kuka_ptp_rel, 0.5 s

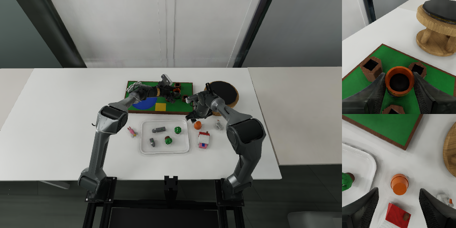R joints 22 105 -70 1 55 -3, 336 -171 80, 9 2 -100, 39 -92 1, 65. L joints -23 136 -100 -86 36 99, 513 -52 85, 40 -77 -49, -87 -48 4, 43. Camera -137 -21 907, 52 0 -86, 0 -100 0

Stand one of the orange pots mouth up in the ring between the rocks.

R: PTP_REL {A1 -0.52, A2 2.10, A3 -1.73, A4 0.20, A5 1.75, A6 -3.06}
R: GRIP(65.5)
L: PTP_REL {A1 -0.25, A2 1.14, A3 -0.39, A4 -1.01, A5 -0.20, A6 2.48}
L: GRIP(29.1)
